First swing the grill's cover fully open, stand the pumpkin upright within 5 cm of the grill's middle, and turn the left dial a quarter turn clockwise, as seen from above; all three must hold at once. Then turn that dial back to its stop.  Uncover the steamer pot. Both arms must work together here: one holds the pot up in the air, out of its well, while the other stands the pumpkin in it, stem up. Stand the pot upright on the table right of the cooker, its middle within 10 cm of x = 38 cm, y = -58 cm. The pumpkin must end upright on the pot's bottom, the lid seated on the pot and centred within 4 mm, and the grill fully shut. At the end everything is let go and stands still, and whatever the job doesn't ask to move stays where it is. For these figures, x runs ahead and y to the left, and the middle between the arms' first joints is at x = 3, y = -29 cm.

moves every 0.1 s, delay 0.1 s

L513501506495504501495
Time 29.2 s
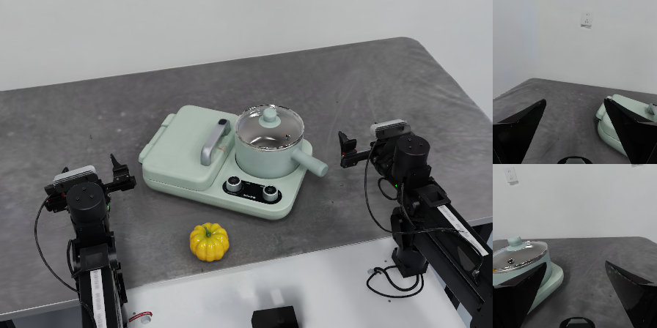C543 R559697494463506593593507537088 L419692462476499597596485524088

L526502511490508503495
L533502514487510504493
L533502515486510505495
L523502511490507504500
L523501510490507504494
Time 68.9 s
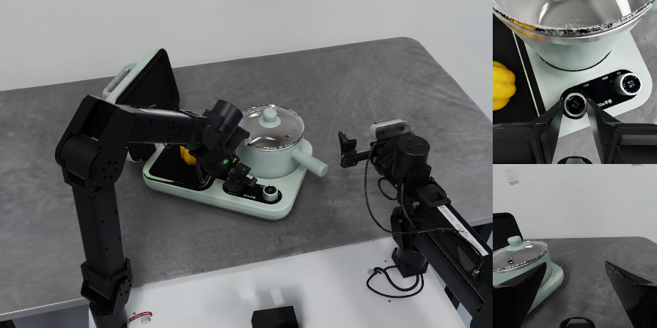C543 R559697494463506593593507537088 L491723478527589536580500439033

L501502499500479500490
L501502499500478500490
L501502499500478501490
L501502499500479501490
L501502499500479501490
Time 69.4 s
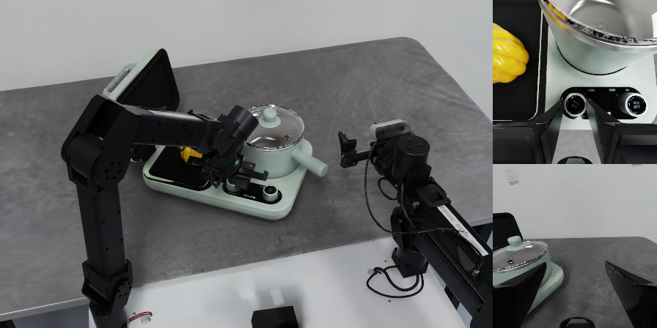C543 R559697494463506593593507537088 L491723478513589543596501471033

L501502499500479500490
L501502499500479500490
L501502499500478500490
L501502498500478500490
L500502498500479500490
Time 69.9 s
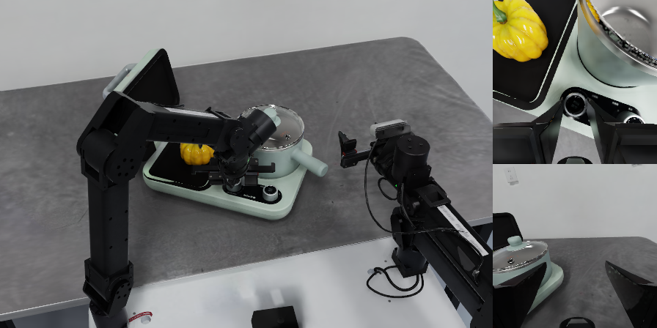C543 R559697494463506593593507537088 L491723478496589545600501505033

L500502499500480500490
L501502499500487500523
L501502498500494501523
L500501498500498500519
L499497500
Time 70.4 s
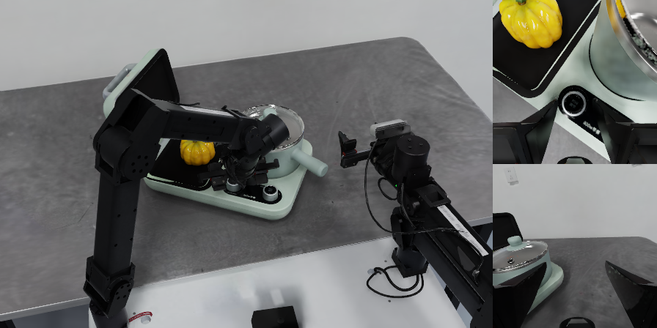C543 R559697494463506593593507537088 L491725478487589543597502525053

L498498500
L498498500
L498498500
L498498500
L498499500
hold
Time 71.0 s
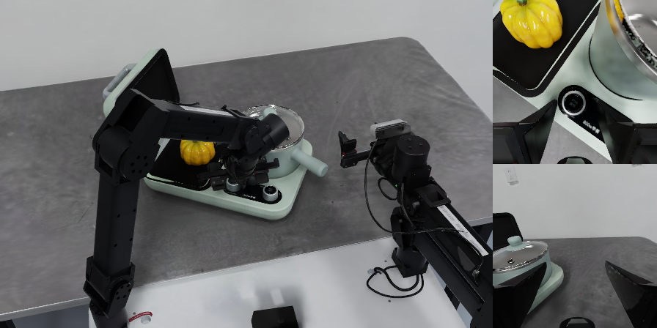C543 R559697494463506593593507537088 L491724478487589543597502525054

hold
hold
hold
R492497501496496496500 L499485501
R484495503493492492500 L499471501
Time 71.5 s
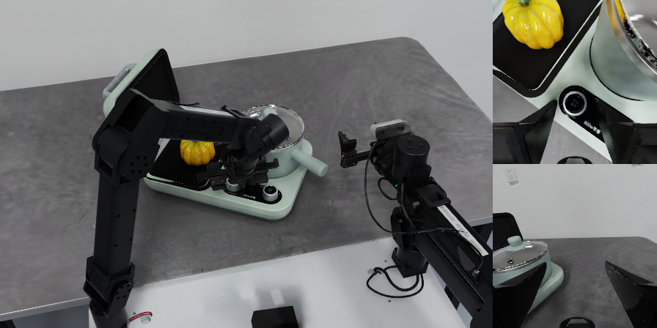C543 R558698494462508592592507537088 L491724478486589544597503525054

R478491503491488489494 L490466506500507500500
R476490503491487489494 L479471509500514500500
R483494501494491492500 L483485506499513501500
R484497501493491492500 L484490507499516500491
R481497502490490489500 L482492509499520499491
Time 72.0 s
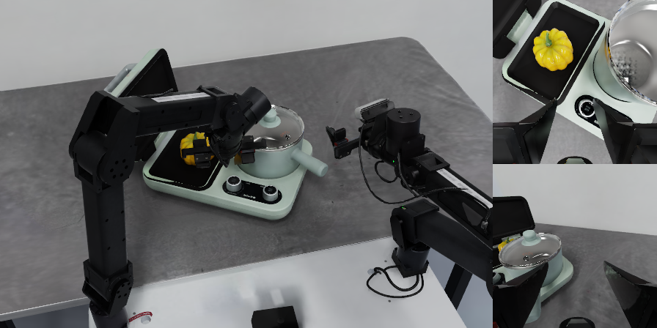C543 R550694495451525583586500551083 L484711481491589546599503514053

R476493503489488488493 L475487514500523499490
R476495502489487487493 L477486515501524499495
R476496501489487487493 L478487514501525499492
R476496501488487487500 L478487514501525499494
R477496501488487487494 L478486513501525499492
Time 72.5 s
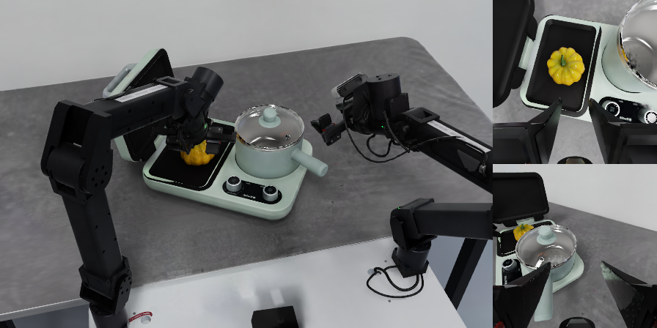C543 R538689497444550565573494568074 L469705487507589545598501481037

R477496501488486487495 L479486513501525499495
R477496500488486487494 L490490508501518499500
R477497499488487488500 L501495503501510499500
R486500498492491492500 L506498500500505498500
R489500498492492493500 L505498501500503498500
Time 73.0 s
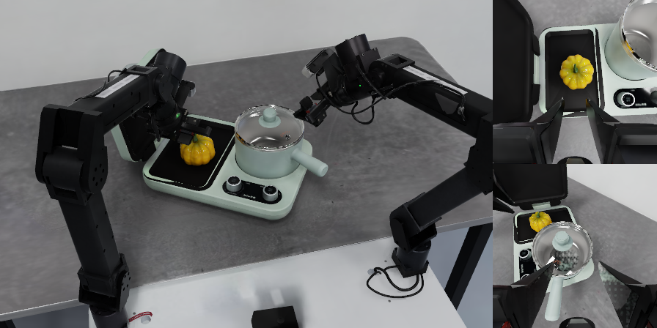C543 R529686499444569546560495580067 L462702490516589542593502462032

R488498499492492492500 L505498501501503498500
R486497499492492493500 L505498501501502498500
R492501497494494495500 L504498502
R493501497495495496493 L503499501
R492500498495495496493 L502499501
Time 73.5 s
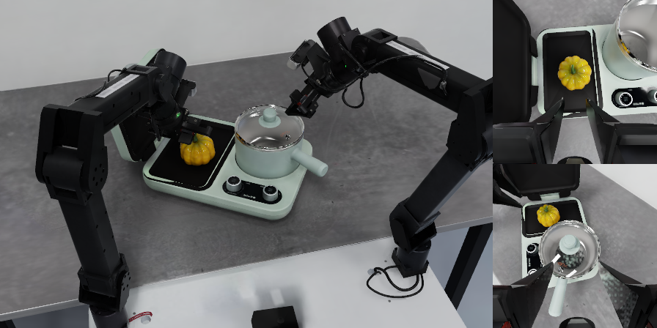C543 R524685499447578534551497586066 L463702490517589542592501460032

R491500499495495496500
R492500498495495496500
R492500498495495495500
R493500498495495496500
R496502498496497497500
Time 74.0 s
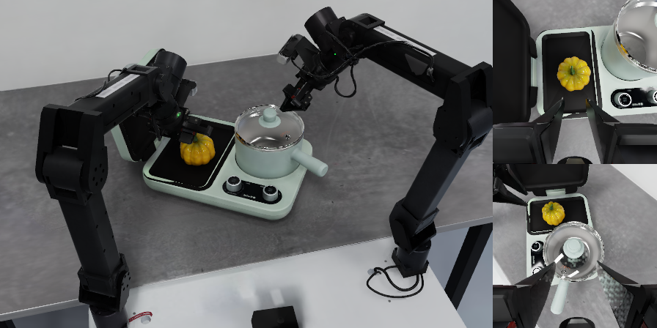C543 R520683500450583526545499589061 L464702491518589543592501460032

R498503498497498499500
R499502498
R499502498
R499502499
R499502499
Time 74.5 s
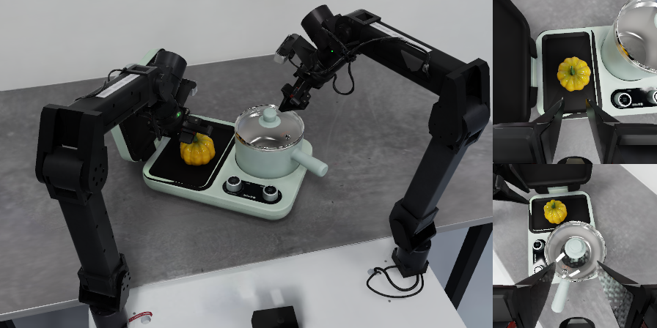C543 R520683500451584524544500590061 L464702491518589543592501460032

hold
hold
hold
hold
R494508503
R488516507
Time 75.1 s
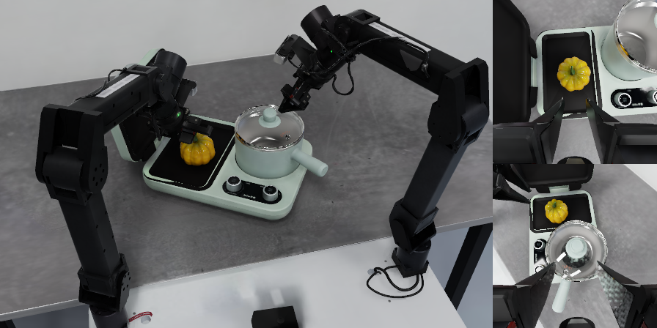C543 R519684499451584523543501590061 L464702491518589543592501460032

R483524509501500500491
R482527510501501500491
R485522510501501500491
R488517509501501500495
R493511506
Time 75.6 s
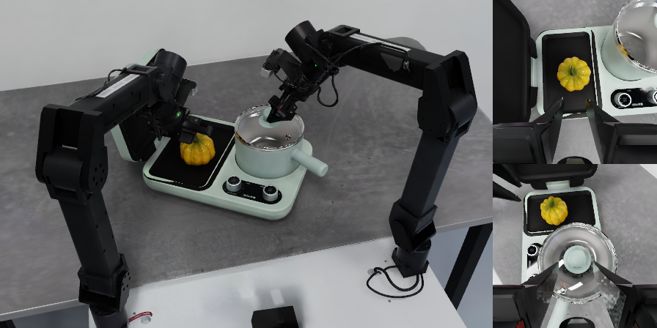C543 R513694503451585521542501591050 L464702491518589543592501460032

R495508504
R498505502501501499460
R499503501501501499460
R500502501501501499466
R500502500501501500472
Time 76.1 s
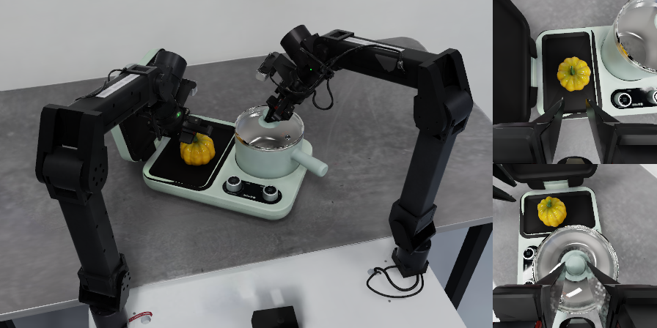C543 R511697504451584522542501591029 L464702491518589543592501460032

R500502500501501500472
R500502501500501499472
R500489501
R501476502
R509477514
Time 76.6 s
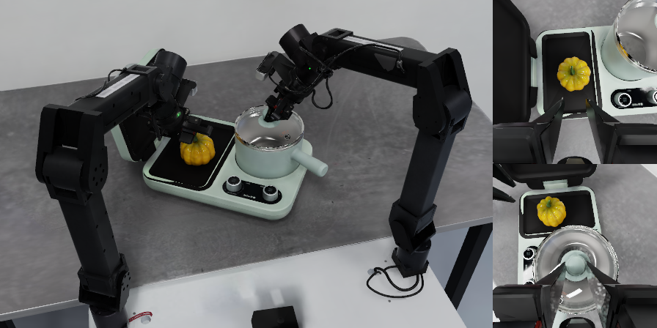C543 R511695504453585522543501590029 L464702491518589543592501460032

R514483527502502502490
R516492529
R515493528501501502490
R514490530501500503490
R516490532501501503490
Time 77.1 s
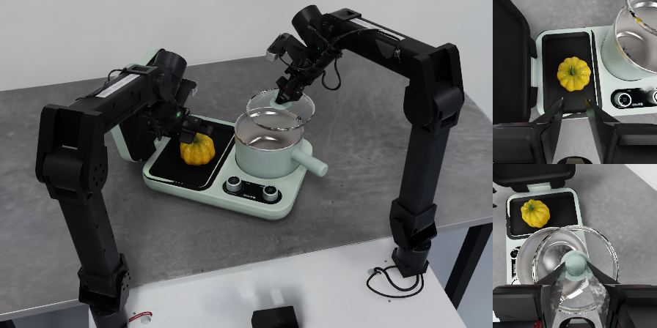C543 R518691516455586524547500588029 L464702491518589543592501460032

R518491531
R518492530501501503490
R518493529
R517498529501500502490
R517503529
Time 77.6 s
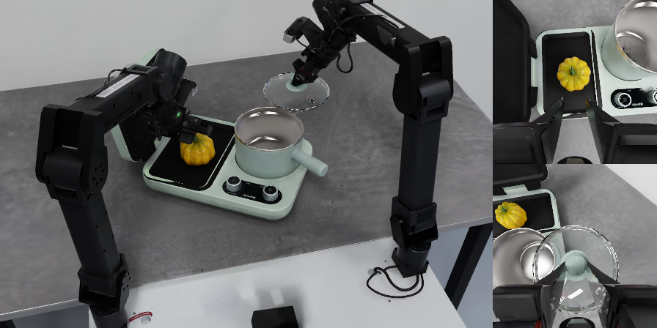C543 R530691532456586527551500586029 L464702491518589543592501460032

R516506527501499503490
R512515522501498503490
R507521519501497503490
R504525518502496503490
R503529514502496503490
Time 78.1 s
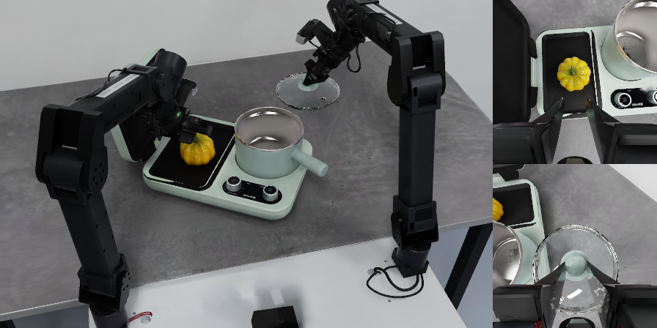C543 R536700542456586525551501586029 L464702491518589543592501460032

R501530512502496504490
R499529511502495504490
R498529512502495504490
R499528511502495503490
R498524509502496503490
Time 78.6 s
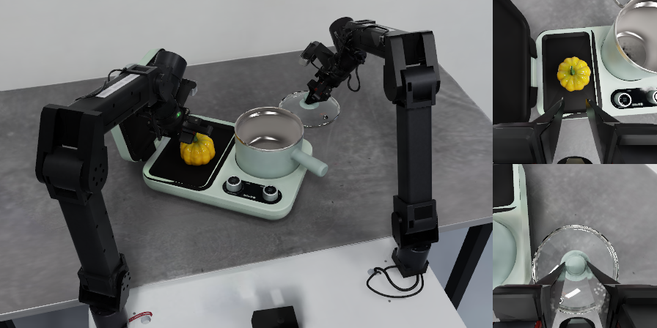C543 R539717546455586523547502588029 L464702491518589543592501460032

R498517507502496504490
R497512505502497504490
R497509504502498504490
R496508503502499503490
R496506502501499503490
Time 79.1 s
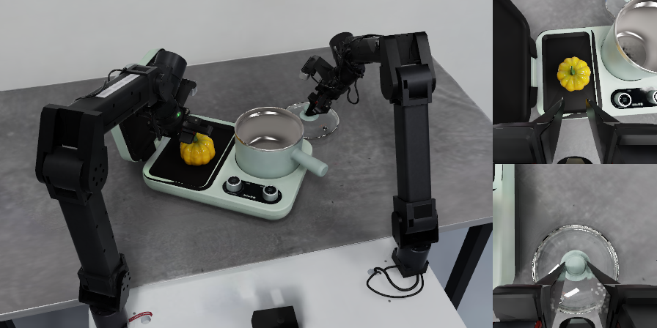C543 R539727548454586522544501590029 L464702491518589543592501460032

R496505502501499503490
R496504502501499503490
R496504502501499503490
R496504502501499503490
R497504501501499503490
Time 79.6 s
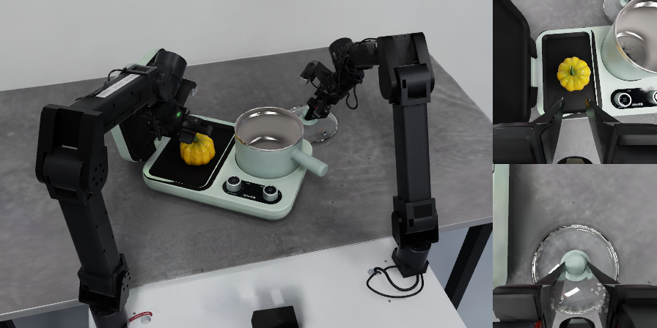C543 R539730548453585523544500590029 L464702491518589543592501460032

R498503499500499502528
R499502499499499501528
R500502499499500501523
R500501499499500501505
hold
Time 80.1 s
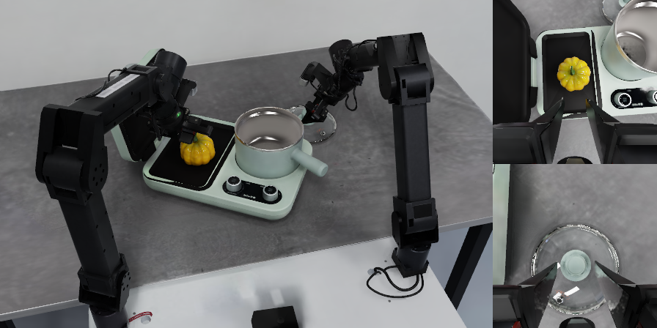C543 R538731548452585523543500590055 L464702491518589543592501460032

hold
hold
hold
hold
hold
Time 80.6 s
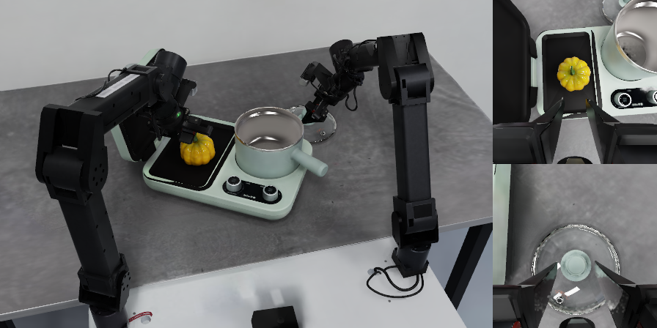C543 R538731548451584523543501590055 L464702491518589543592501460032

hold
R504486497
R508472495
R508458485501502500500
R504452475503505500500
R502456462502508500500
R502461456503510500500
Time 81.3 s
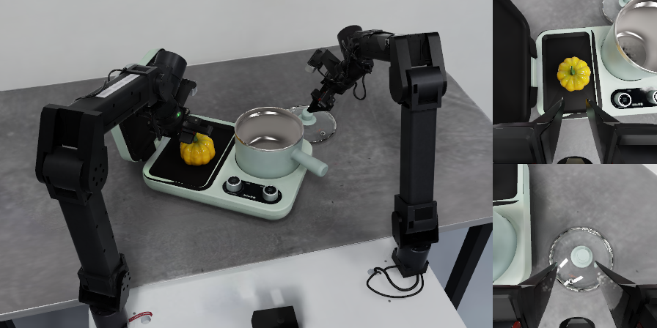C543 R541714539451583527548500588055 L464702491518589543592501460032

R504465453504511501500
R505465454505511502500
R503472461505509502500
R501479466504508502500
R500484467503507502500
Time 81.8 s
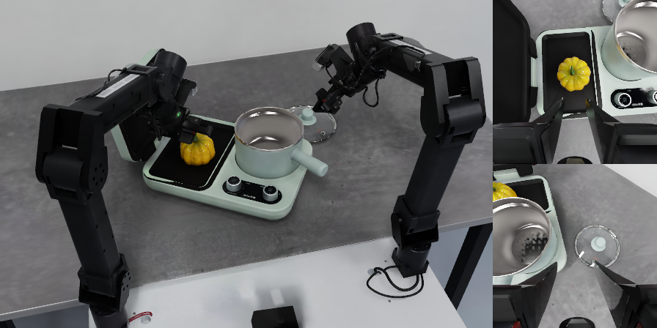C543 R541700519453580537558497581055 L464702491518589543592501460032

R500489479503505501500
R498492478503505501500
R495494472503506502500
R493490467504507503500
R496492480503506502500
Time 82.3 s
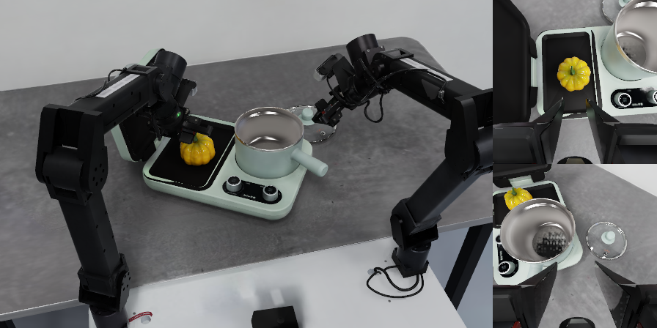C543 R539695502452577543564496577055 L464702491518589543592501460032

R495499481503505503500
R492505476503505504500
R490504474504505505500
R492499483505506504500
R495501488504505504505
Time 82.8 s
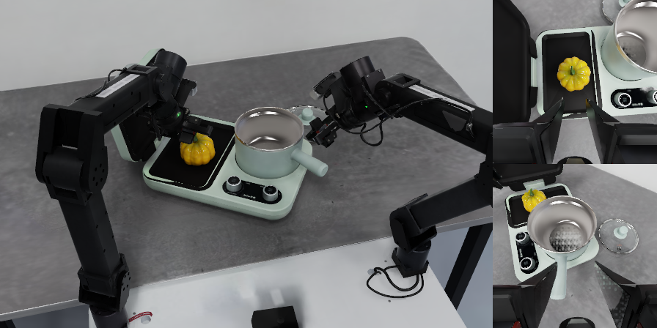C543 R535697490450573547567498574055 L464702491518589543592501460032

R496502492504505504505
R496503494504504504500
R496501496504503503500
R498499498504503503500
R498498499504503503500
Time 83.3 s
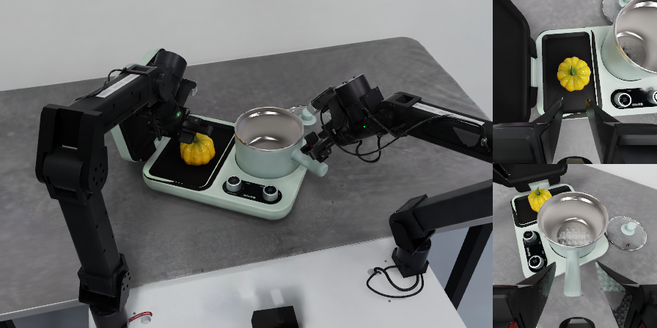C543 R533701485449571548568500573059 L464702491518589543592501460032

R498498499503503503500
R498498499503503503500
R498498499503503503500
R499497501503503502500
R500496503503502502500
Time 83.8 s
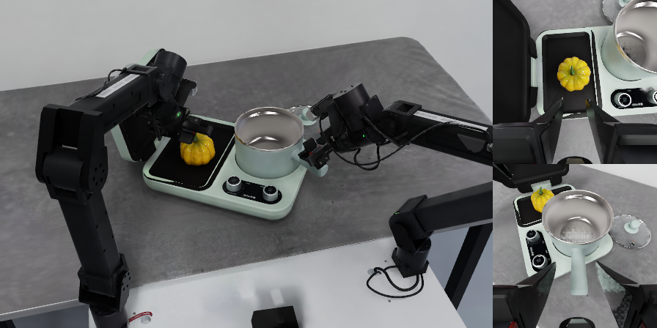C543 R531702482448569549569501572059 L464702491518589543592501460032

R501495504504502501500
R501495504503502501500
R501494504503502501500
R501495504503502501500
R500495503503501501500
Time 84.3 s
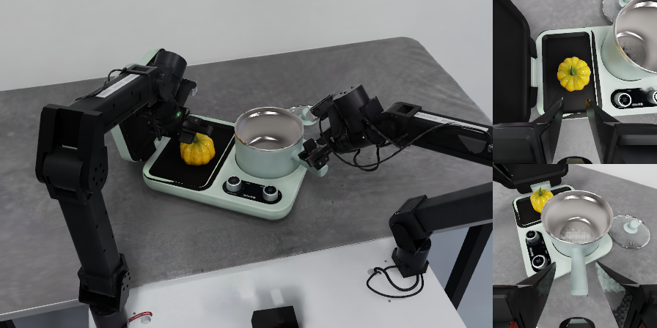C543 R532702483448569551570500572059 L464702491518589543592501460032

R500497501
R500499500
hold
hold
R497512504 L504505512
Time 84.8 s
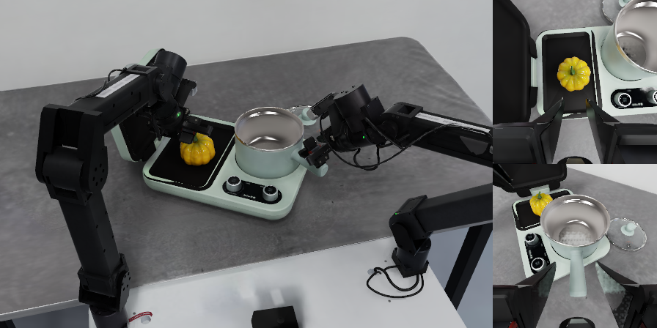C543 R532701483448567552570499571059 L464702491518589543592501460032

R495524507500498500500 L508509525
R493528509499498500495 L509512530
R491521508500497502495 L508511526
R491515507501497502500 L507509521500501499500
R493511505501498501500 L505507516
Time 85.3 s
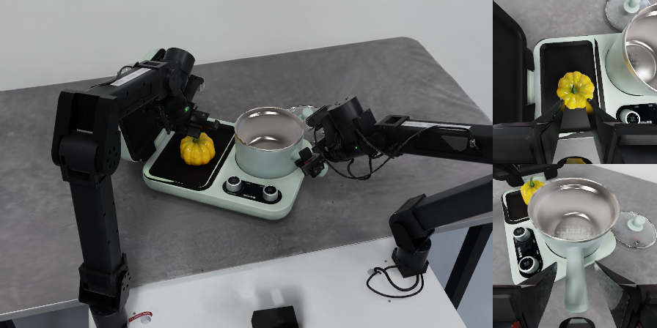C543 R530712486448568551570500572056 L467707501518589542592500460032

R494508505501498501495 L503508510500501500492
R494507504501499501495 L501509506501500500492
R494506504 L501510505501500500495
R495505503 L501510504
R496505503 L500509504
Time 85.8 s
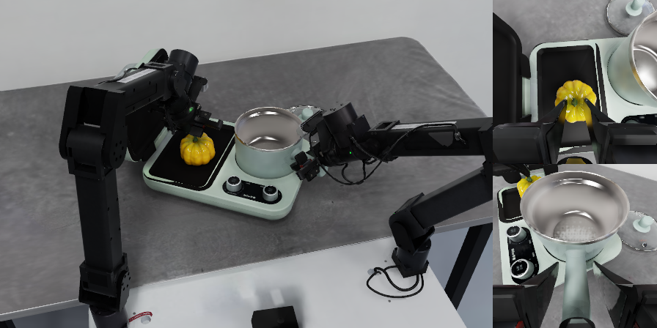C543 R527716489447567551569499572051 L469711505519588543592499460024

R497504502 L500507502
R497504502 L500507502
R497505502 L500509502
R498504501 L499508501
R499501501500499500460 L499505500499500501475
